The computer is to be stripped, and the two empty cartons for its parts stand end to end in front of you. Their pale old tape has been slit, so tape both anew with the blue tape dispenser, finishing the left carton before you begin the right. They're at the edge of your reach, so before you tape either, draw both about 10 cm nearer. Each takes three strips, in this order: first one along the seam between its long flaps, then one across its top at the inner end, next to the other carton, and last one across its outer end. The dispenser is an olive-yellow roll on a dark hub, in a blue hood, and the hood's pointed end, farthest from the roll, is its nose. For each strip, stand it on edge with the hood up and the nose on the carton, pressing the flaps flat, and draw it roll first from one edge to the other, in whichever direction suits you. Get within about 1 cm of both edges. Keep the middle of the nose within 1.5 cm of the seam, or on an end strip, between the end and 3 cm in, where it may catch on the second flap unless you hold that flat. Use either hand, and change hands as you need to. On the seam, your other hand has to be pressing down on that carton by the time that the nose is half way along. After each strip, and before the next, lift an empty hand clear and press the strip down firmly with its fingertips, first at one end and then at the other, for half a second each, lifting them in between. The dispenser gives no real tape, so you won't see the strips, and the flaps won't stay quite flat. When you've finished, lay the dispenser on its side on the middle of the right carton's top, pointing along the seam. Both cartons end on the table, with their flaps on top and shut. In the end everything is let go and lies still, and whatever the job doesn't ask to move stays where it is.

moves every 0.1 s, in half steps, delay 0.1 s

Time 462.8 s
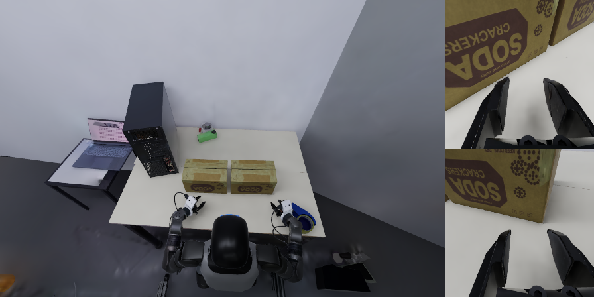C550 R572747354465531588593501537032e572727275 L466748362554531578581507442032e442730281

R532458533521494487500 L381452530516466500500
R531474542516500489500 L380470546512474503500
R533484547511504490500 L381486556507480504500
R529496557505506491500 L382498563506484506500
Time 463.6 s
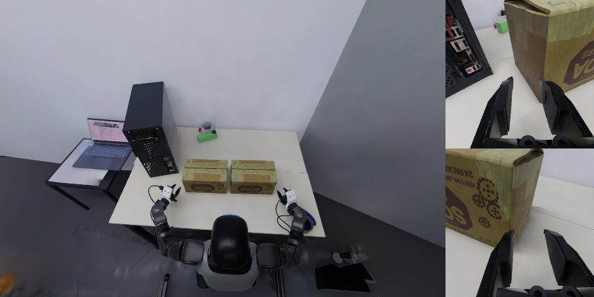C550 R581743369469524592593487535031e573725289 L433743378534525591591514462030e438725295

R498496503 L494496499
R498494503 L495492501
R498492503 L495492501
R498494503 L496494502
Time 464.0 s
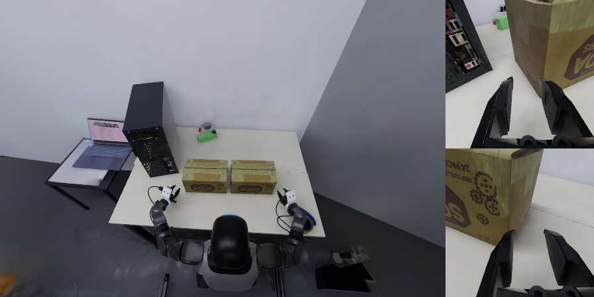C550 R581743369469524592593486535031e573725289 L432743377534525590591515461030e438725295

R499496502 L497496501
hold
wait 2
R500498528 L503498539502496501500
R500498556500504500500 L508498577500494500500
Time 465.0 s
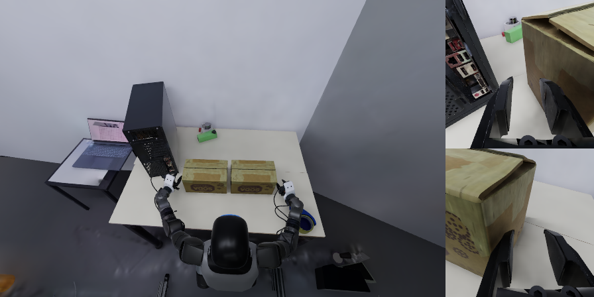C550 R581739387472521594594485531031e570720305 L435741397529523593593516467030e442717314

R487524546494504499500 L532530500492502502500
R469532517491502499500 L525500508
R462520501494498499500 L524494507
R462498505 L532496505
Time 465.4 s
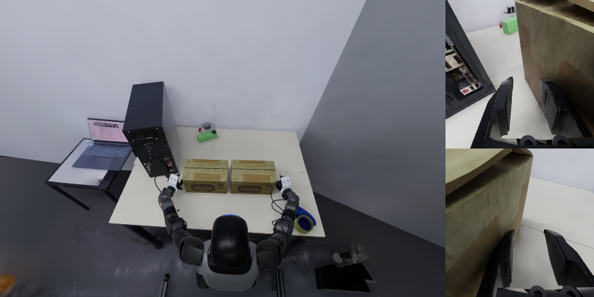C550 R578743390474525593594486530031e568717311 L437743397528526592593516467030e444718314

R464494506 L539496504
R464496506 L541494505
R463496504 L542494504
R456498504 L549496503501506498500
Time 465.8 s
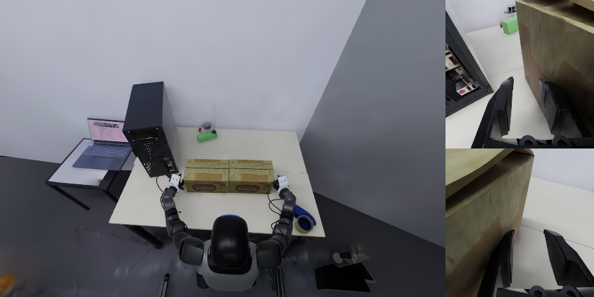C550 R576742390478525594595484526030e567720309 L439743397524526593594517471029e444721312

R459486503501492503500 L546486504502508497500
R461476503501492503500 L544476505502510497500
R463478504502490504500 L543478506503512495500
R462482505504488505500 L541480505503514495500
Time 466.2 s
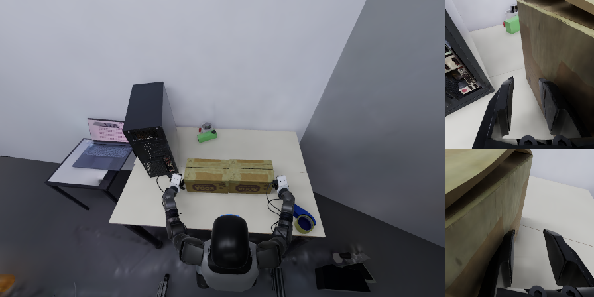C550 R576741390481526594596484524029e568721307 L439741397522528594595517473029e444722310

R461486507504486505500 L539486504505514496500
R461488507504486505500 L541486505505514496500
R463486508504488505500 L540486507505514496500
R463488508504488505500 L540488507505512496500
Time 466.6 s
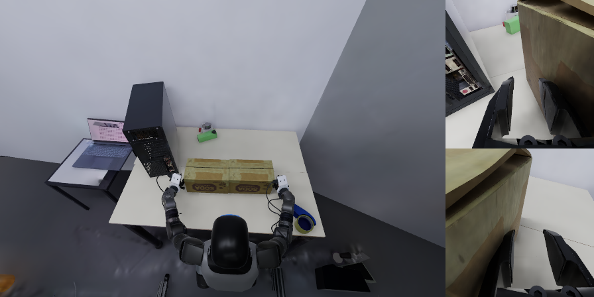C550 R576741390481526594596484524029e568721307 L439741397522528593594518472029e444722310

R463488508504488505500 L540488507505512496500
R463486508504488505500 L541488505505512496500
R463486508504488505500 L539488504505514496500
R463486508504488505500 L539488504505514496500
R461486507505486503500 L539490504503514495500
R461486507505486503500 L538490506503512495500
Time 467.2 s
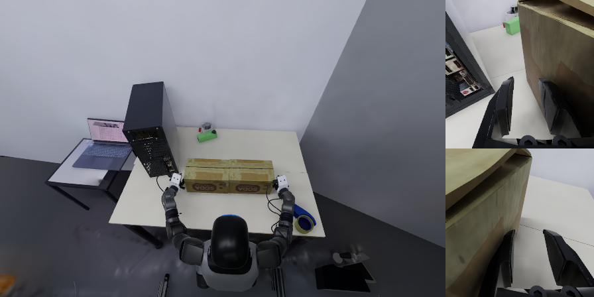C550 R576741390481527594596485524029e568722307 L439741397522528593594518472029e444722310

R462486498505486503500 L539490497503512495500
R462484489505486503500 L541490489505512496500
R465484468504488505500 L545488464506512494500
R467486450506488506500 L548486442506514494500
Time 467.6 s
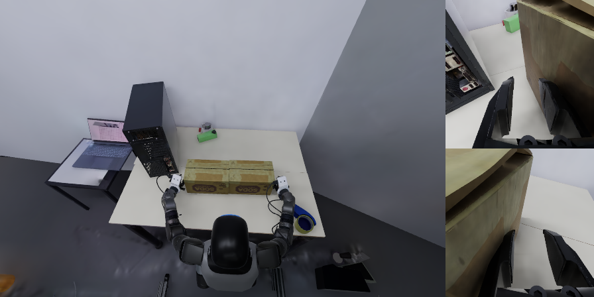C550 R576742386480527594596484525029e569723303 L439742393522529593594519472029e443724305

R467482441506488506500 L551480430507514492500
R467478441506486506500 L552476428507514492500
R467478441506486506500 L553476426508514491500
R468478440508486507500 L553474426510514492500
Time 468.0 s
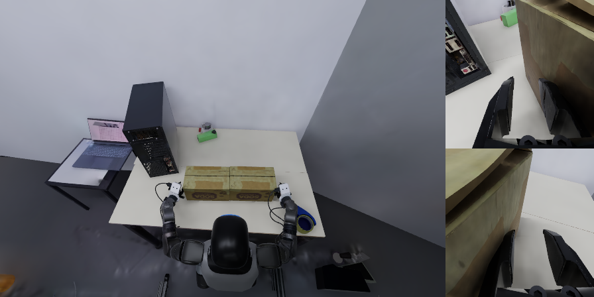C550 R577742373481528594596484524029e571727290 L440743378521530593594518473028e441728291

R468478440508486507500 L550480443510514492500
R468478440508486507500 L546484462510514492500
R467482450508486507500 L535494484508514491500
R465488461508486507500 L524500495507514492500
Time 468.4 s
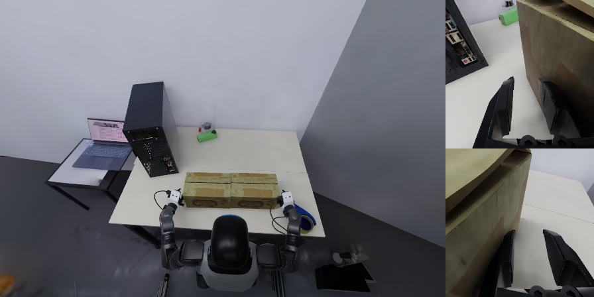C550 R578741363482527594596484523029e572728282 L441742371521528594594519473028e441729284

R473498479508486507500 L497500501507514492500
R482504492506486506500 L474498501504512493500
R511504497504488505500 L476468497503514490500
R546502497501494503500 L481442493504512489500
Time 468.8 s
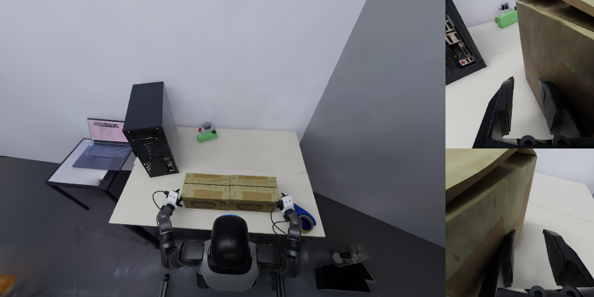C550 R576742361474524594594485530030e573726279 L439742372529526592593517466029e439728285

R567498477476492497535 L487426490505512487500
R575498456451488489535 L491426488504512486500
R564504450436484483521 L497426489505516484500
R554516451432486481500 L504428489503518483500
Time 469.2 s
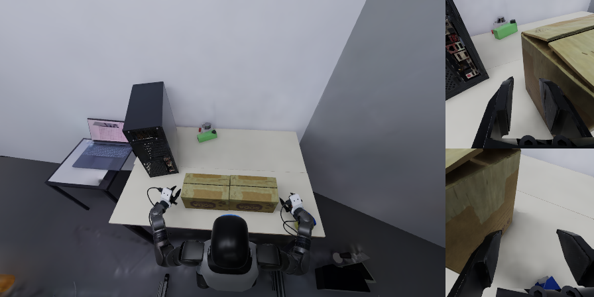C550 R588739356469546583589485542064e580718282 L437729370538522590590512459029e435724287

R545524459433486477500 L515434490503522483530
R542530460432486469500 L522442490501524482530
R542534460431486467500 L536450491502528480518
R544538456431486464500 L546454490501532479500
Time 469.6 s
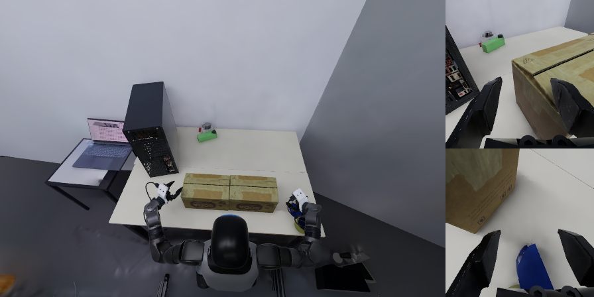C550 R594738351471577557581488558064e585705289 L442718369553516583584505446059e432719290

R548538454429486463500 L554456490501534479500
R551538449427486462500 L561462492499538481500
R554536448427486459500 L563464491498540480500
R553534445427484459500 L563464491498540480500
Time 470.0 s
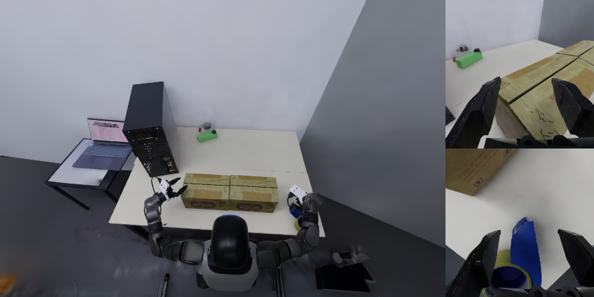C550 R600739348485597521570495571064e583698301 L452709368571508570570499429059e432717295

R541528457448492470500 L541480494496526486500
R529518466471500483500 L518494497498512492500
R517508480490504494500 L504502498
R508504491
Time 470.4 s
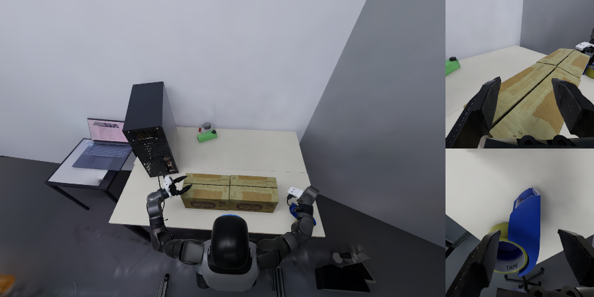C550 R604741344497600500566502575064e580697307 L457706367579505561562495421059e432716298

R507502492
R507502492
R506502494
R505500496
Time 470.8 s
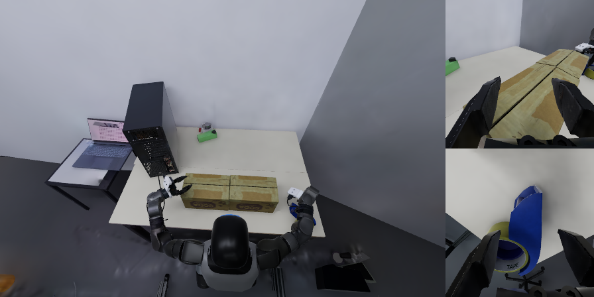C550 R604741344497600499566502575064e580697307 L458706367579504561561495421059e432716298

R504500498
hold
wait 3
R502510497496496495500
R501520494492492490500
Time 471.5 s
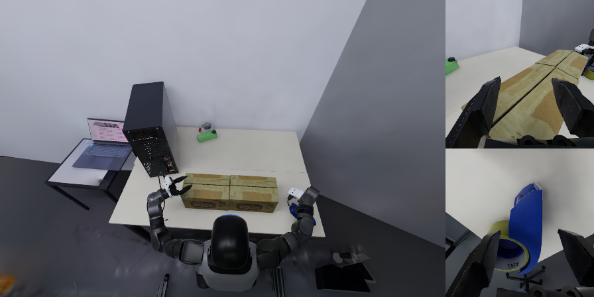C550 R605742343498600499567503574064e580698307 L458706366579504561561494421059e432716298

R502538492490492489500
R500550496490494489500
R504558498490498489500
R508560495491498488500
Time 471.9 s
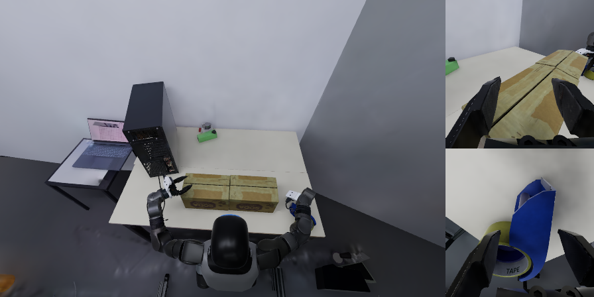C550 R605749342504600493565503576064e579701308 L458706366579504561561494421059e432716298

R506540494493498491500
R504516498496498495500
R502504501498498499460
R499502502498498499460
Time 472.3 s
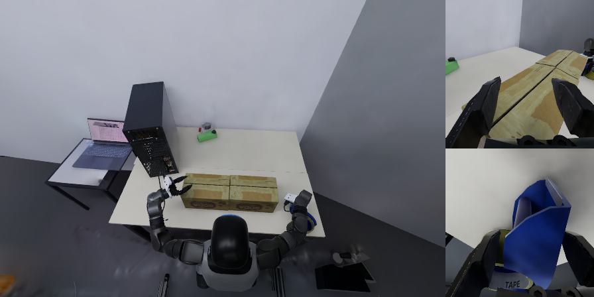C550 R606754341507599489565503576051e577703310 L458706366579504561561494421059e432716298

R498500503500498500470
R495500504500498500476
R495500504500498500475
R498500503500498500475
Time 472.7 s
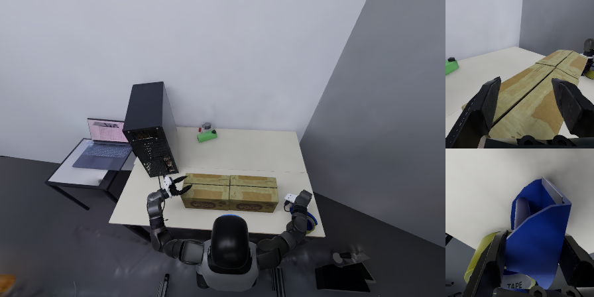C550 R606754341508599490565503576046e577703310 L458706366579504561561494421059e432716298

hold
hold
hold
hold
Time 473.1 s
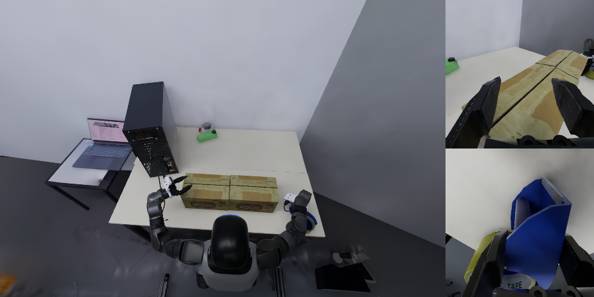C550 R606753341507599490565503576046e578701309 L458706366579504561561494421059e432716298

R498464503515512514490
R498426508528522528490
R491404523546530541490
R486406536557534545490
R485408542561536545490
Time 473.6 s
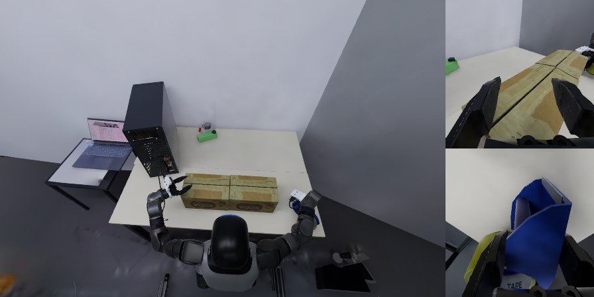C550 R607742342491599510576500565046e582698304 L458706366579504561561494421059e432716298

R485404545564536545490
R483394545567528544490
R484382544569522545490e517468455
R479364543572510543490e513466459
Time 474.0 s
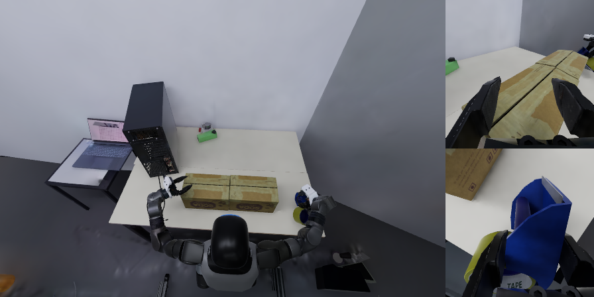C550 R604726348472581551588500548046e585694297 L458706366579504561561494421059e432716298

R476356541573504541490
R467360536570496539490
R461356535571492537490
R434378529559482534490
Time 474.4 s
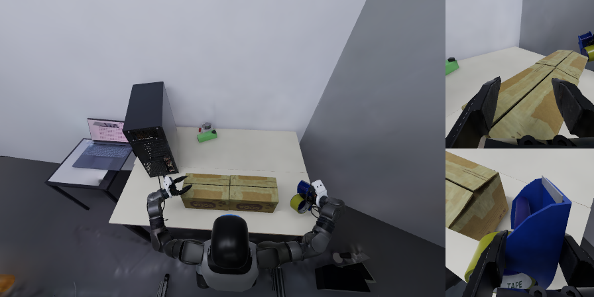C550 R600710354458553574588502548046e586692293 L458706366579504561561494421059e432716298

R411400524546476532490
R382428519534466529490
R366442514526462527490
R360454508521458527490 L524494495496510495500
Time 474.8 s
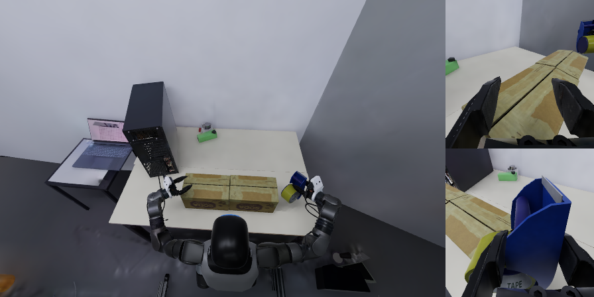C550 R581700359437526573577507564046e586695293 L458706366579504561561494421059e432716299

R358456505517458526490 L546488492493522489500
R359468498509456524490 L567484488490532485500
R356478489504454521490 L573486487488536486500
R362494486496456519490 L573488487488536486500
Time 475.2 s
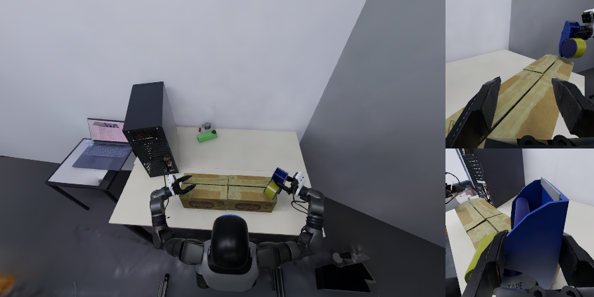C550 R560697361420514558560512579046e584700297 L467703365587500549548487413059e433715303

R361498481493456517490 L571488486488536486500
R361500481490454517490 L570488488486534485500
R362502479490454517490 L570488488486534485500
R363504480490454517490 L570488488488536486500
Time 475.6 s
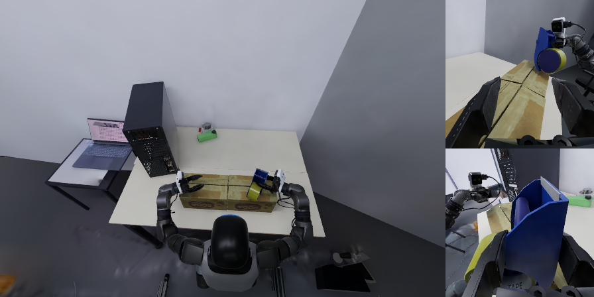C550 R537698360407507535536522591046e579704305 L479699362595494530528478407059e437714309

R366504479489456515490 L571488486488536486500
R368504480489456515490 L570486488487534487500e524488535
R369504481488456516490 L571486486487534487500e525488536
R419502487493472512490 L545492491491524492500
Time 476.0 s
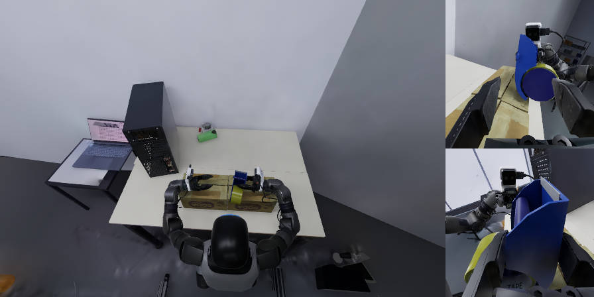C550 R511700357400500506506531595046e570707315 L492696359599486509505470405059e441714315

R466498494499488506490 L523498497496512495500
R499492497 L505500499
R499488497 L505496499
R500486496 L504496498
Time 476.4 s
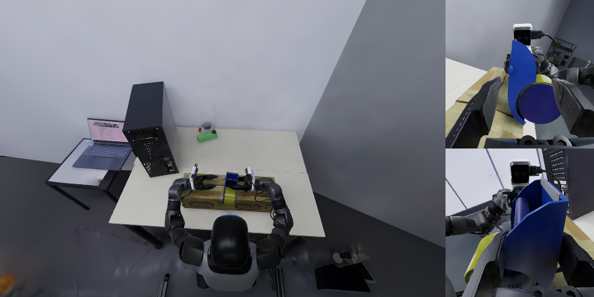C550 R509700357400500504504532595046e567708318 L493696359599485507502469405059e442713316

R500486496 L504496498
R500486496 L503498499
R499488495
R498492496
R498496499
hold
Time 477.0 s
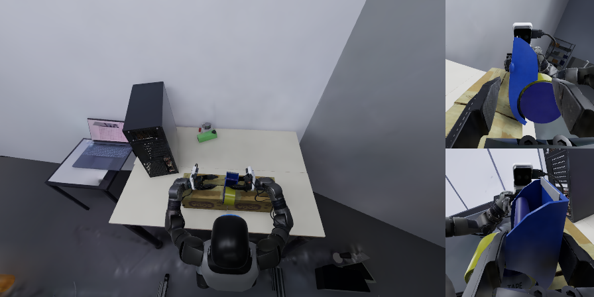C550 R509699356400498503502531595046e567708318 L493696359599485506501469405059e443713317

hold
L524498503505498499500
L549496503513496498500
L577488503512496500500
L589486503508498502500
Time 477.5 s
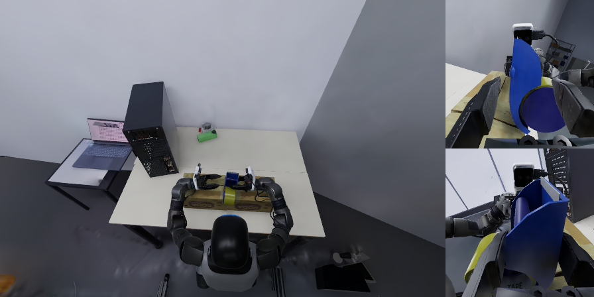C550 R509699356400498503502531595046e567708318 L501695359598483507502473404059e446715318

L576488501
L556496500
L528500500
L514500499
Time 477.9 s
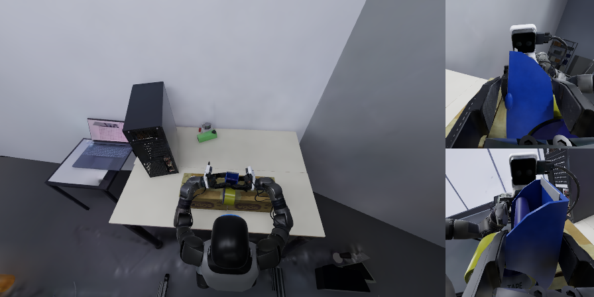C550 R509699357400498503502531595046e567708318 L511693360598484507502475403059e451716321

L504502500
L503500499
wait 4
L499504497
L497504498
L498504499500498500461
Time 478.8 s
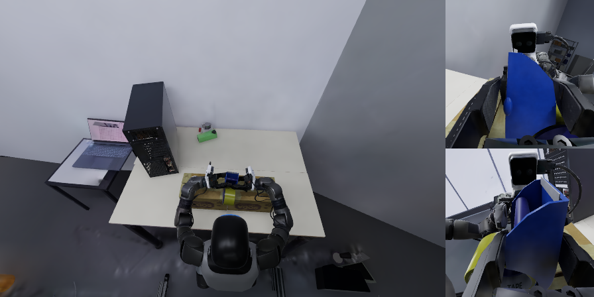C550 R509699357400498503502531595046e567708318 L512693360599484506502475403059e451716321

L497504501500498500461
L497504501500498500474
L497502501500500500476
L496502502500498500476
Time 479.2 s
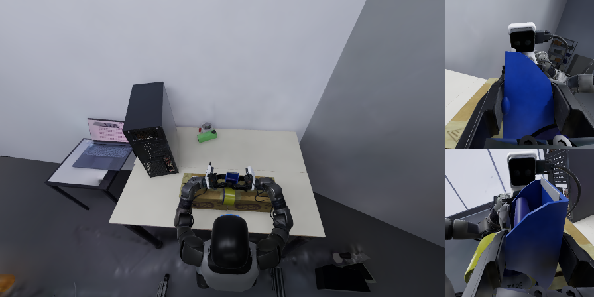C550 R509699357400498503502531595046e567708318 L512693359599484506502475403045e451716321

L498502503500498500476
L498502503
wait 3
R501498498500500500519
R501498498500500500519
R501498498500500500516
hold
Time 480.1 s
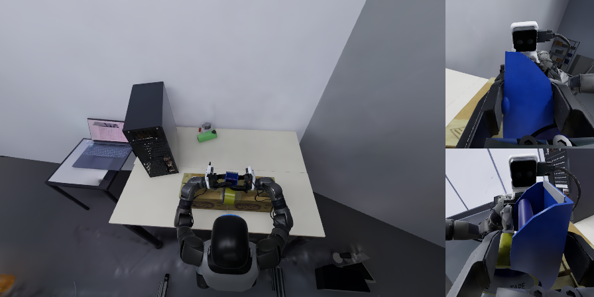C550 R509699356400497503502531595064e567708318 L512694360598484508504475403045e451716321

hold
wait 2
R539502500
R580502498
R587504502510514487460 L490488506531486511490
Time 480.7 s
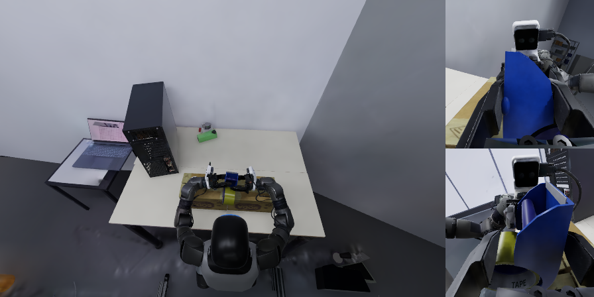C550 R515698356400498502501530595064e569707316 L512694360599485507503475403045e450716320

R567508505520528474460 L479478513560470521490
R549506503527534465460 L473470519584458531490
R545506503530536462476 L472470520588458531490
R537514512526536460489 L471478525590462537490
